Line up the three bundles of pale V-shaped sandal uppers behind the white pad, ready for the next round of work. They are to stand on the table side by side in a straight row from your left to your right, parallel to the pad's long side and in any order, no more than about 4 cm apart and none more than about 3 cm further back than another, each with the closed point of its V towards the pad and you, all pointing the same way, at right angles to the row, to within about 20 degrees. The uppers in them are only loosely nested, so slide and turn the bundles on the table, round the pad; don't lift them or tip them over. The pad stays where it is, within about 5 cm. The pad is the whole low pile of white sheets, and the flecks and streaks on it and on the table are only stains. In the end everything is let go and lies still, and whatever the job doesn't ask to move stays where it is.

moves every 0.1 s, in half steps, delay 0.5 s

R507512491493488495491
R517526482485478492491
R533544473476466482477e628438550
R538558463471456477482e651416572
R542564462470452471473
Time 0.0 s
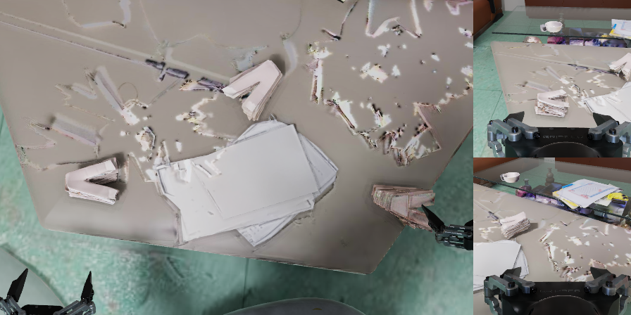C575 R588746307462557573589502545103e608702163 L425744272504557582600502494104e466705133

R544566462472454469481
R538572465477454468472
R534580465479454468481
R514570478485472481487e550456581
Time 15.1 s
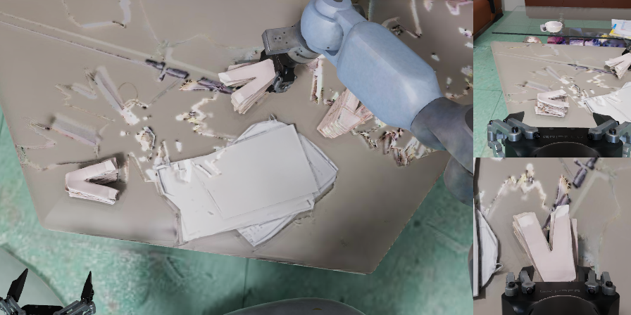C575 R512795380467594507483486598065e584695303 L425744272504557582600502494104e466705133

R479502464498538502490e497350574
R502504474499548494490e472334579
R525508482500560490490e466366560
R531512483498568488490e459402542
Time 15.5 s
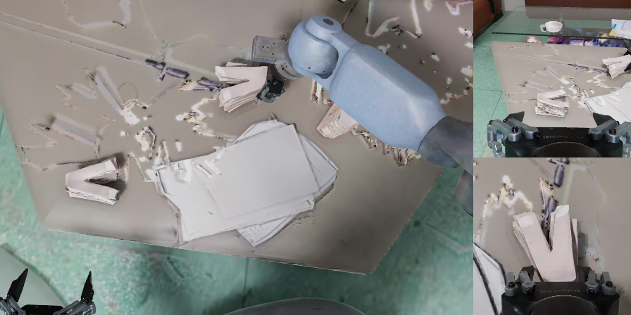C575 R510795377470594518513486598065e590698300 L425744272504557582600502494104e466705133

R528512478498570488490e458442526
R516510476498566488490e460480512
R498506473497558491490e461506504
R478502474496544497490
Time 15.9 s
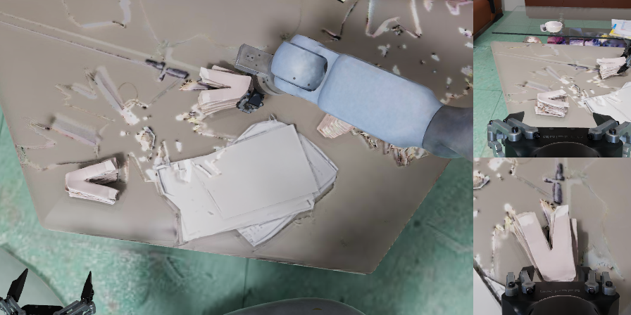C575 R500794371468592522532488594065e589688305 L425744272504557582600502494104e466705133

R476504484498540500490
R475502490500540502490
R477502490500540502490e454512497
R477504490500542502490e448510496
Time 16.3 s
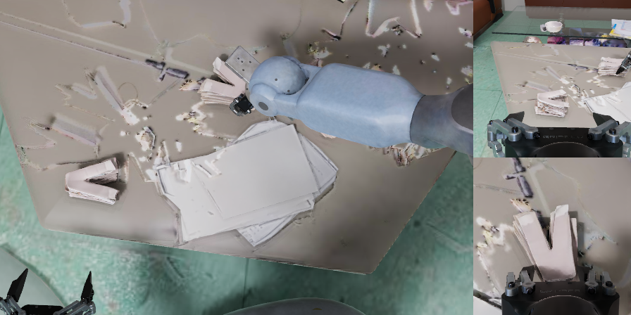C575 R503795369484593532568486572065e583680309 L425744272504557582600502494104e466705133

R477502490500540500490
R479502491498532500490
R481504491498524502490
R490502496500514502490
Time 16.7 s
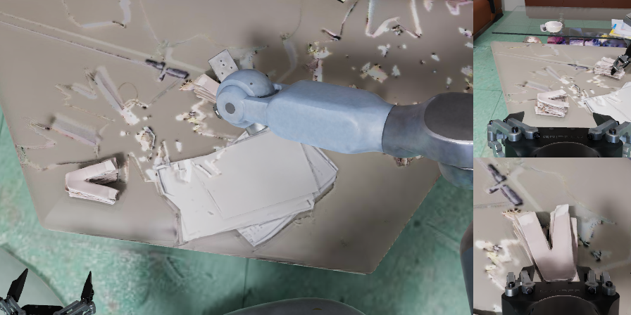C575 R498795366495594535587487547064e575685308 L425744272504557582600502494104e466705133

R498502498
hold
hold
R498502498498500500525 L491506517496516501500
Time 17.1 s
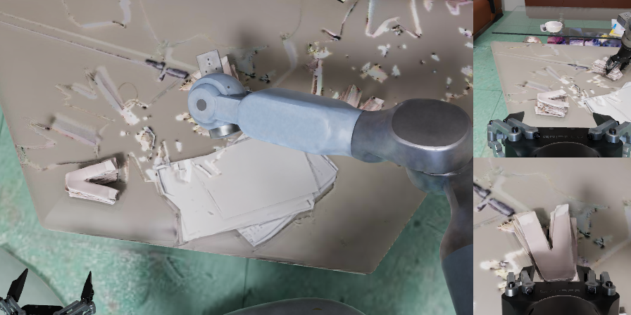C575 R494795364505593535596487523064e565688307 L425744272504557582600502494104e466705133

R498502498498500500525 L483514534490530500500
R498474490500500500521 L463524553483546505494e285480558
R495448479500500500506 L457530566481560507494e251450591
R486412472 L451536569480564511491
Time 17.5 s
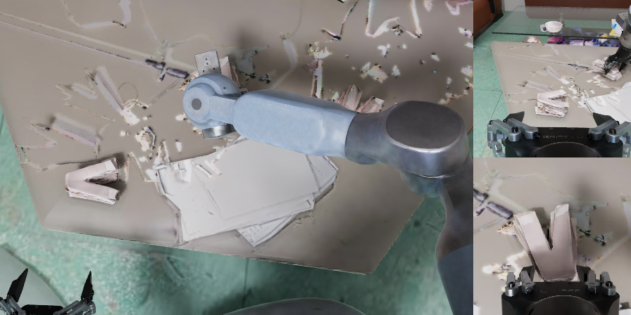C575 R493796364506593535597487519064e564689306 L425744272504557582600502494104e463705134

R485392463 L449538569480562511493
R514392460501510508500 L450540571480562513491
R543402456500524512500 L461538567486552512494
R533446473499514506500 L461526541488532510500
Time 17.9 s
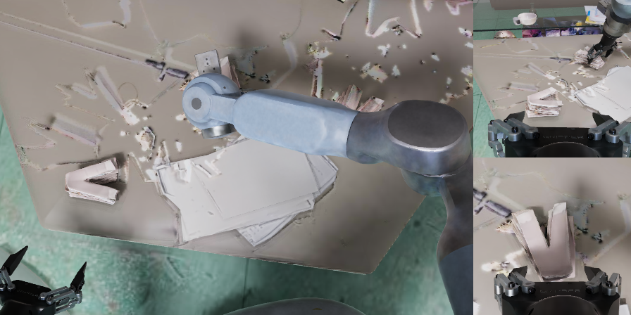C575 R494793363507594535597486518088e565687307 L422747280525564573594501467101e435702143

R537458469502518510500 L461532543488540514494
R575454457502534514500e592464496 L460536565491558519494
R600452457503540517493e611458489 L462544589493568521492e517576703
R596454458508540515493 L464546604495572521494e516518721
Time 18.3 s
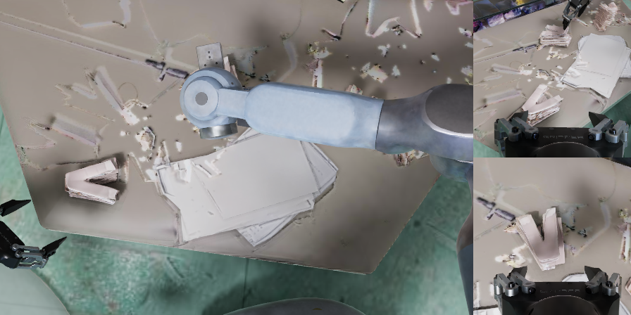C575 R497773356507594534599489511088e575680310 L414753295548574546568502427092e396687172

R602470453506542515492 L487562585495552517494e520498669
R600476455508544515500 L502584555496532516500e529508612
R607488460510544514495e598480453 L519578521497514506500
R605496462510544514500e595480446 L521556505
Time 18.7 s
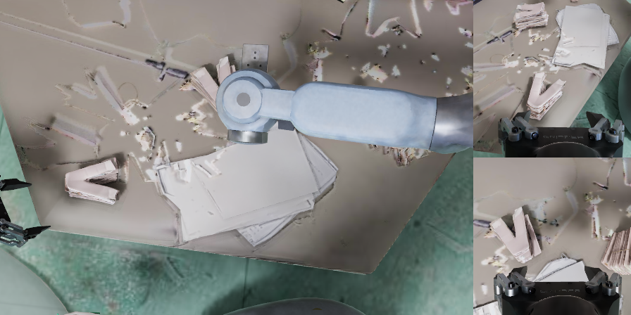C575 R510763350506594534599498488087e591675309 L407762302552583523540501408085e391688198

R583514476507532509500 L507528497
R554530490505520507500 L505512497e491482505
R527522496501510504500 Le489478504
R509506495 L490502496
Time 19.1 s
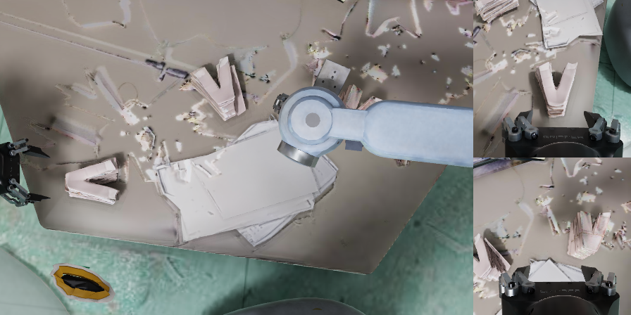C575 R533757343509592538589510455078e613672301 L407776317547588504506501400080e395692228

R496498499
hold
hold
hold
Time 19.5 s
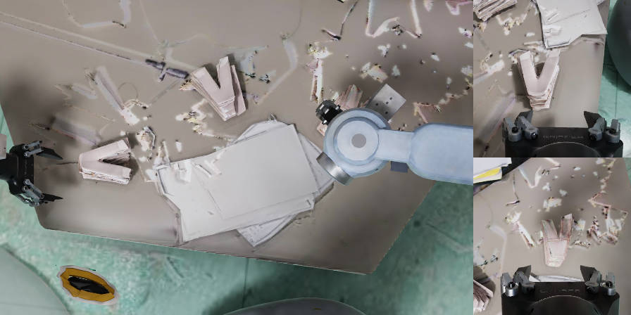C575 R548760339511591540576518437076e626671294 L409781317547588504506501400080e396693230

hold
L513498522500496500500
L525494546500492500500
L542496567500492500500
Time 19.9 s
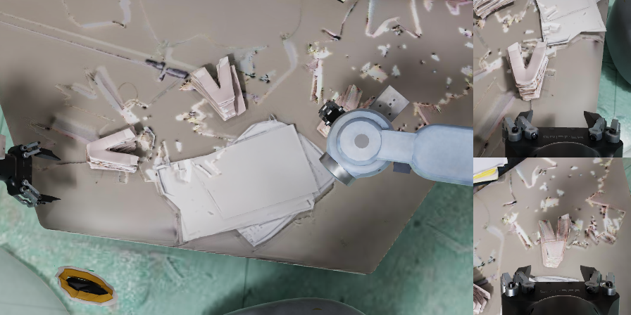C575 R549761339511591540575518437076e627672293 L409781317547588503506501400080e396692230

L545498574500490500500
L546524556500492500500e523500548
L543550535e522504538
L531564509
L530558505
L520548499
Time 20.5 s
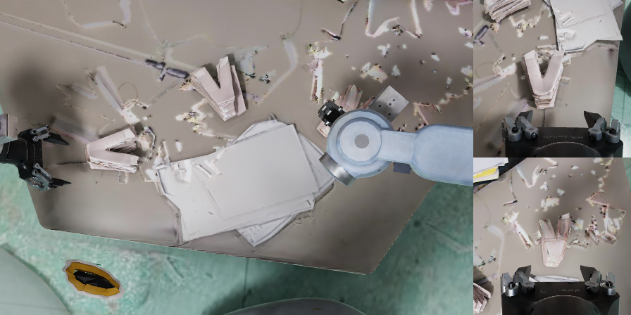C575 R548761339511591540575518437076e627672293 L414780327546588506512500401080e399693236

L518538499
L510520500500500500460
L505508497500500500460
L500504498500500500460
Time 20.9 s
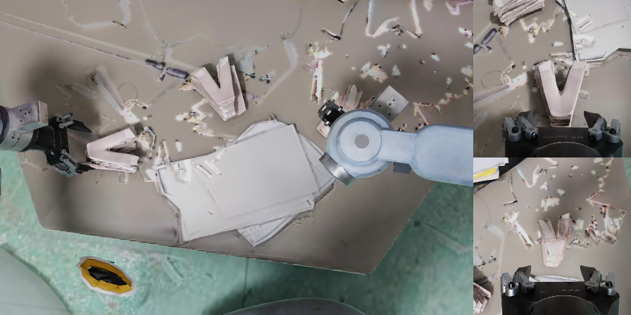C575 R548761339511591540575518437076e627672293 L423789334546588508514501401080e403695244

L500502498500500500460
L500502498500500500460
L500502498500500500460
L500500498500500500460
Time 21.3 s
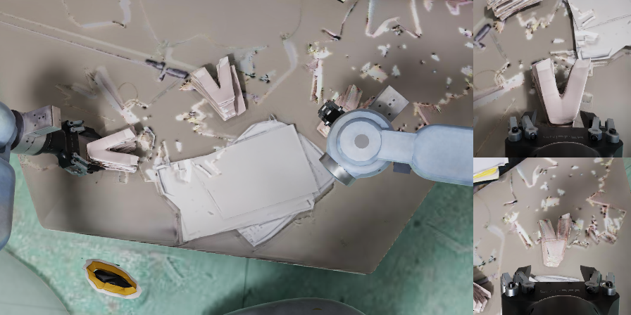C575 R548761339511591540575518437076e627672293 L425795334546588508515501401060e406698245

hold
hold
hold
hold
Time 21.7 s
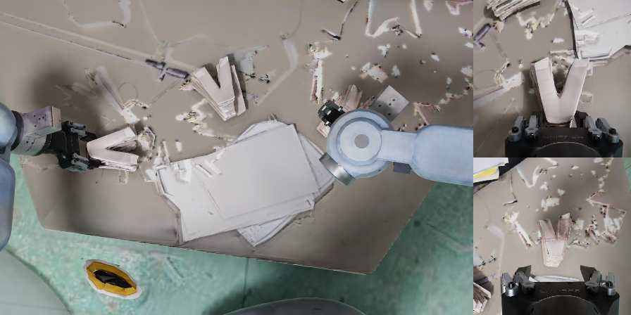C575 R548761339511591540575518437076e627672293 L425795334546588508515501401049e406698245

L505500507498490500490
L512500514498478500490
L521500521502466500490
L531502521502458500490
L538502518500456500490
L544502517500458498490
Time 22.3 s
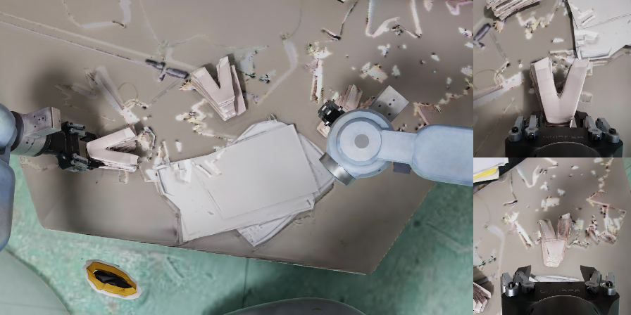C575 R548761339511591540575518437076e627672293 L425795334546588508516501401049e406698244

L547502513500458498490
L549502510500456498490
L551502508500458498490
L555502509500458498490
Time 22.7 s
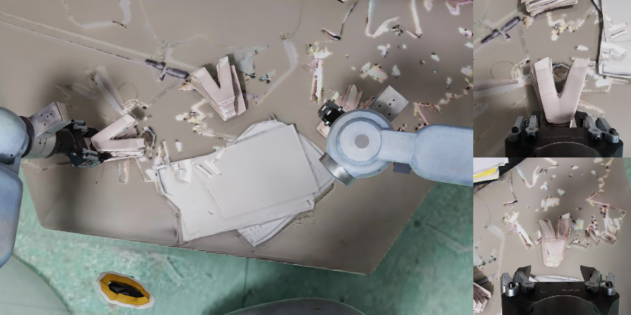C575 R548761339511591540575518437076e627672293 L428795339541589521543501410049e404700239

L557502509500458498490
L540504504497454504490e459406552
L536504504497448506490e485446544
L540506504495446503490e509490534
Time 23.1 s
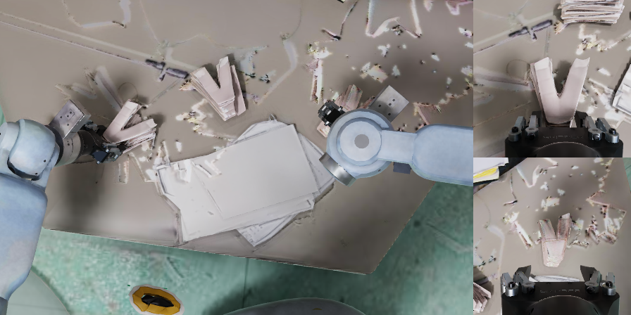C575 R548761339511591540575518437076e627672293 L435795342531589534572501430048e404704232

L552504506498450502490
L559502511500456500490
L557502511500456498490
L556502515501456496490e549532538
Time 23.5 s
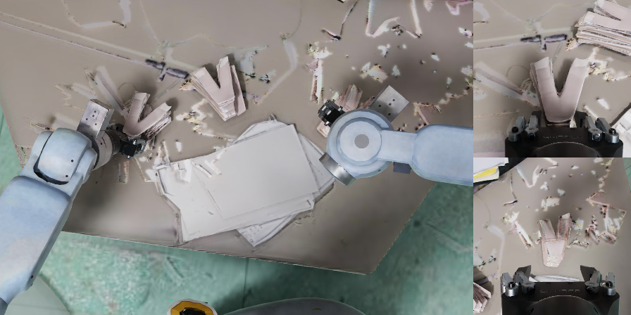C575 R548761339511591540575518437076e627672293 L445795346522588543589500455048e401699235

L558502517499456496490e551522548
L550502518498458500490
L544502517500466498490
L530502513500472498490
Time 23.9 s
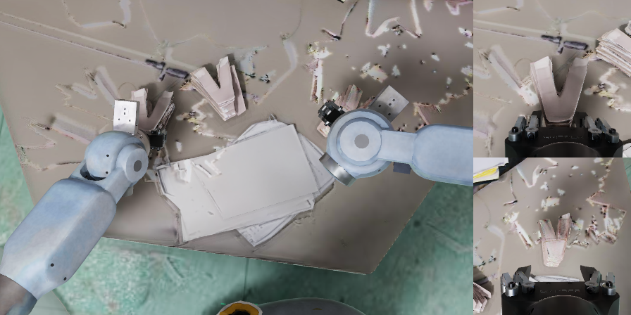C575 R548761339511591540575518437076e627672293 L452795348502588547600502492047e407703240

L513502508500484500490
L509502505
hold
hold
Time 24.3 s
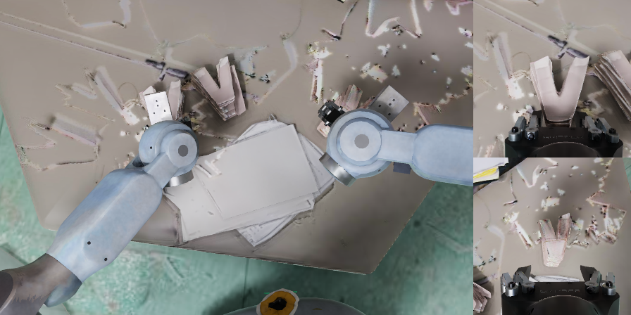C575 R548761339511591540575518437076e627672293 L463795352488588545597501524047e418710248

hold
R502510502 L498500502500500500526
R501520506500498500500 L498500502500500500526
R506534511 L502476490500500500522
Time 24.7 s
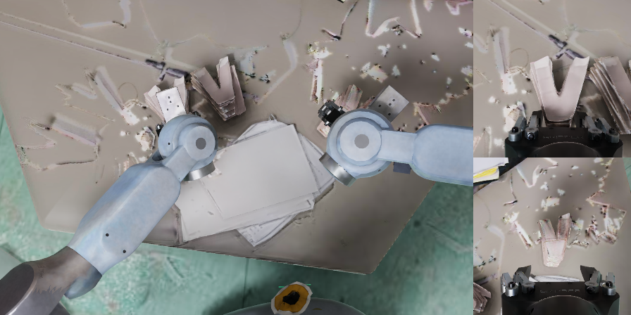C575 R548761339511591540575518437076e627672293 L466795353484588544594501533047e424713250

R508544515 L507454479500500500507
R507548517500500498500 L519422471
R507548517 L524404461
R506540513 L517396456506506499500
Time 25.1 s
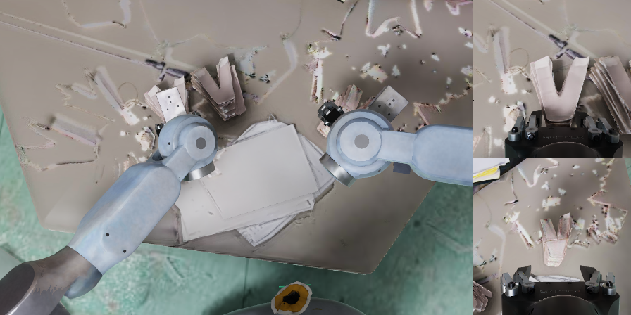C575 R548762340510591540576519437076e626672293 L466796353484588544594501533057e424713250

R506532511500498498500 L509396453508510499500e445462479
R505516507 L495408439510514502500e431452465
R506508501 L486412435514518504500
L476430419516522504500
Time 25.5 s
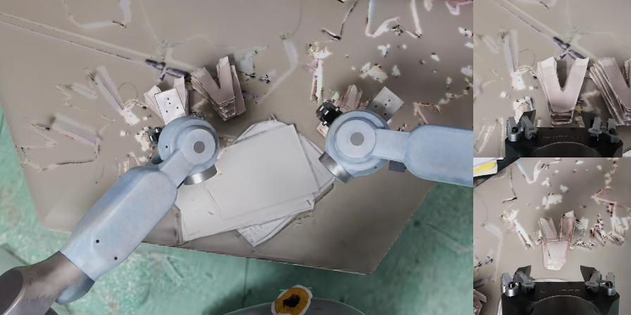C575 R549770343510591540576519438076e626675293 L466785348483589542594502534071e420711248

L471440414520528503500
L471480439516524502500
L475512466512518502500
L489518480504510501500e481474469
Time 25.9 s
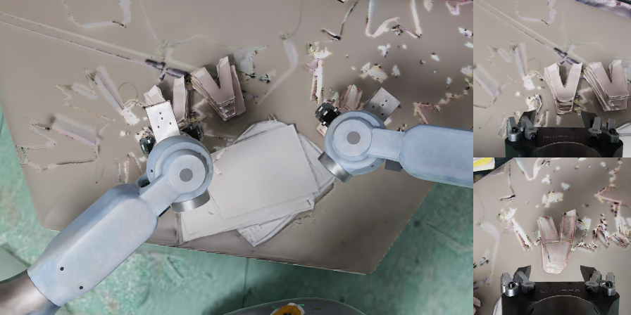C575 R549774344510591540577519439076e625677293 L465766337485586549596501528071e408704241

L496510487e493486495
L508498499
L504498499
L504498499
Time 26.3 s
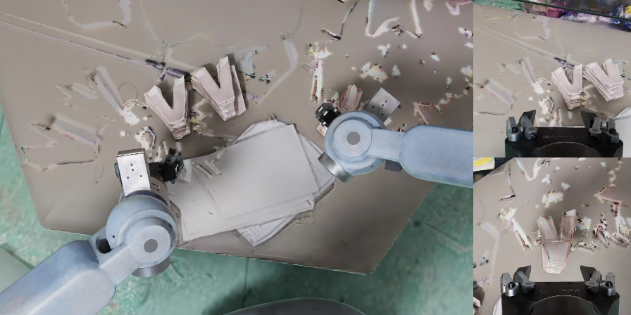C575 R549775344510591540577519439076e625677293 L458757325492578562599501512071e395694224

L504500499
L504500499
L504500499
L504500499
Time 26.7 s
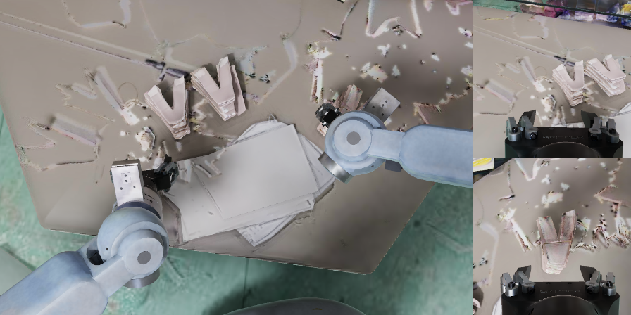C575 R549775344510591540577519439076e625677293 L456759323493578562599501510071e392691220

L504500499
L504498499
L504498499
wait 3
R502520510
R503542519
R507560521
R508566524
R511560522
R509550520e489536490
R506538515e494534489
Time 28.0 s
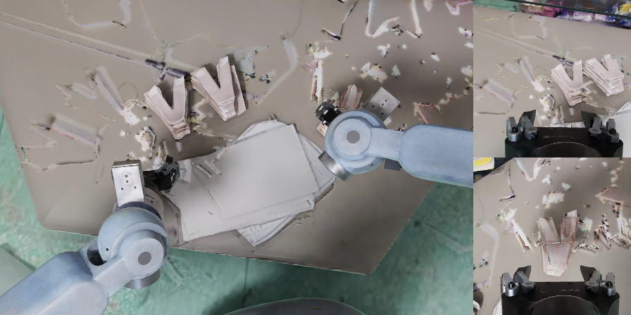C575 R550777346510591541577519439076e624678293 L457759323493578562600501510071e392691220

R505532509
R499514506500500500460
R497502504500500500460
R496498501500500500460
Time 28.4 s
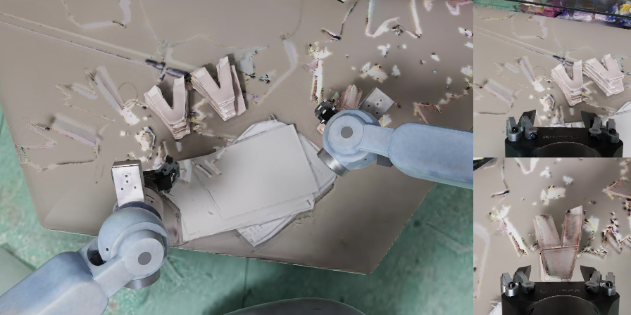C575 R551789351510591541577519439076e621683293 L457759323493578562600501510071e392691220

R498500500500500500460
R498500500500500500460
R498500500500500500460
R498498500500500500460
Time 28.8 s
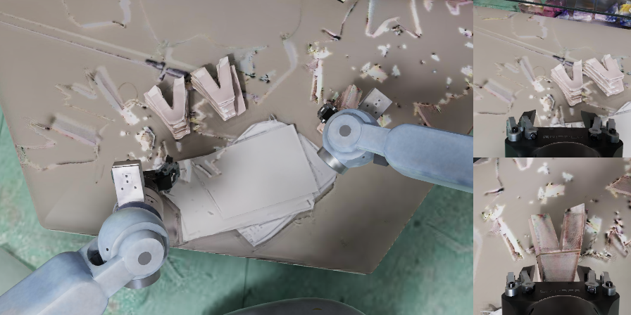C575 R552794352510591541577518439056e620688292 L457759323493578562600501510071e392691220

hold
hold
hold
hold
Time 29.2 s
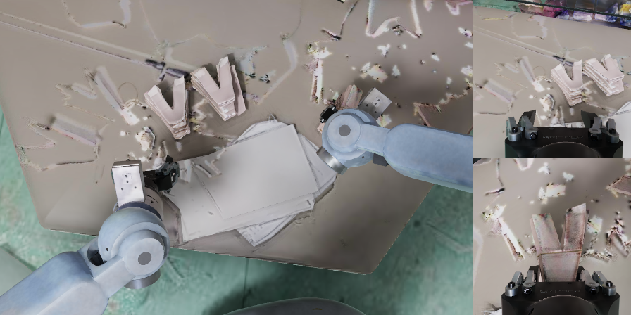C575 R552794352511591541577519439047e620688292 L457759323493578562600501510071e392691220

R488500512500488502490
R476500523500478502490
R466500537500468500490
R454500546500460498490
R448500549500458500490
R452500549500458500490
R452500547500458500490e476504512
R449500543500458500490e474506512
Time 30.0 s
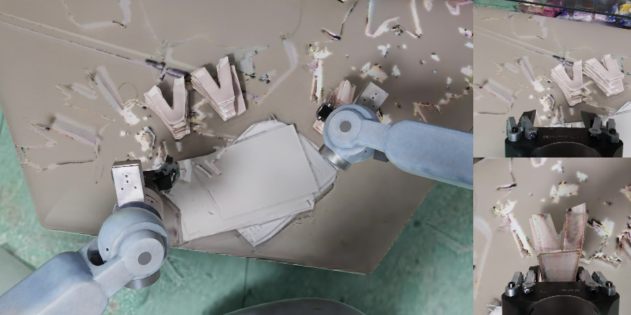C575 R549794356505591541583519448047e619687293 L457759323493578562600501510071e392691220

R446502536500458500490
R442500534500458500490
R440500531500458500490
R440500531500458500490
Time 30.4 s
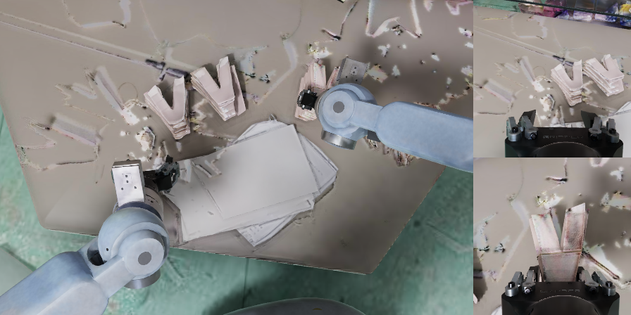C575 R538794365492591541596518478047e614685297 L457759323493578562600501510071e392691220

R453500527500468500490
R464500523502476498490
R484502514502488498490
R497500506
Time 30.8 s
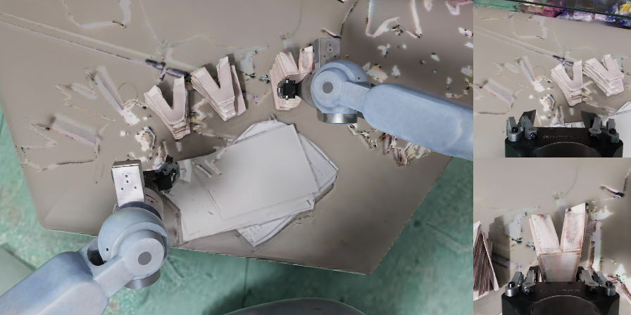C575 R525794371479591535598519511047e607685300 L457759323493578562600501510071e392691220

R504502501
hold
hold
R502500500498500500524
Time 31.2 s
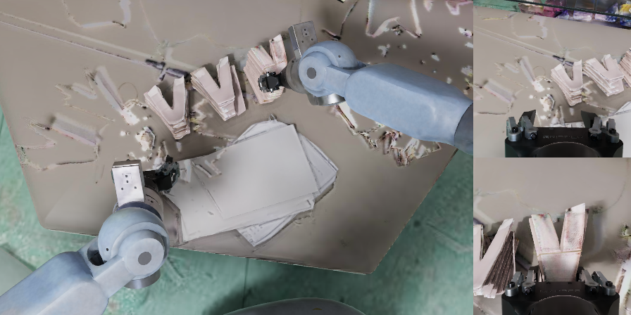C575 R515794376472591531593518533047e599683304 L457759323493578562600501510071e392691220

R502500500498500500524
R502500500500500500521
R498500500500500500506
hold
hold
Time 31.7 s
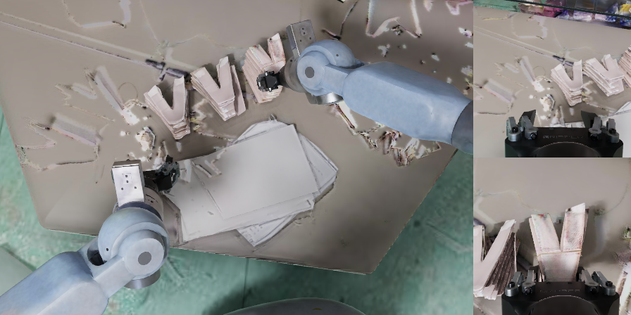C575 R515794376472591530593518533048e598683305 L457759323493578562600501510071e392691220

hold
R505476491
R513454484
R518420476
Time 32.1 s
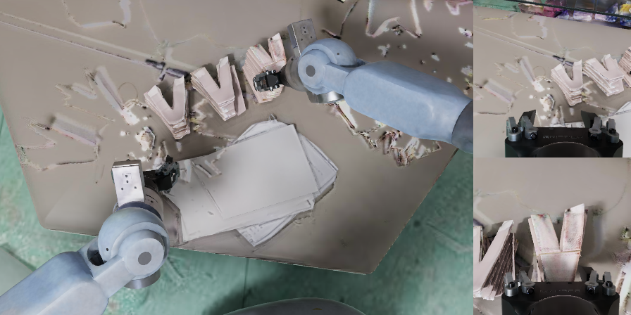C575 R515794376472591530593518533069e599683304 L457759323493578562600501510071e392691220

R519400467
R519396454512498502500
R517404442522500499500e578454470
R515416419531498497500e575468461
R516418413539498496500
R508446422535498497500
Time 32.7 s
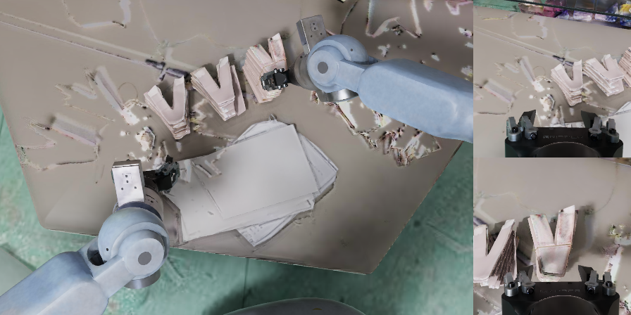C575 R520783373473591530593517532069e607678303 L457759323493578562600501510071e392691220

R500470437527496496500
R500488464512496498500
R497498481
hold
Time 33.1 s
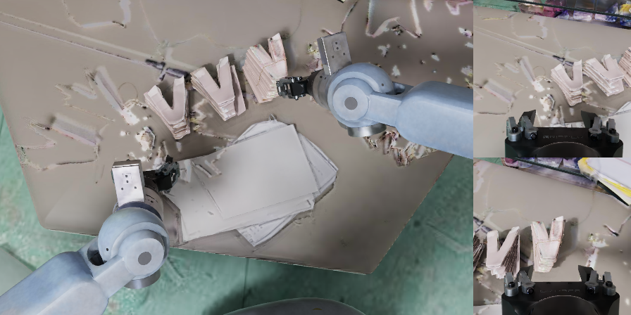C575 R527764364477584549595508532069e622670297 L457759323493578562600501510071e392691220

hold
hold
hold
hold
